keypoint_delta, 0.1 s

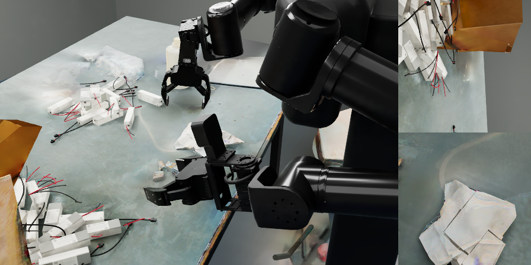R -40 590 1188, -7 100 2, 100 7 -6, 92. L -86 554 794, -83 28 48, 50 1 86, 107. Camera 753, 0 49 87, 100 0 0

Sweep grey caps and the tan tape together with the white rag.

R497471484467486489494508481
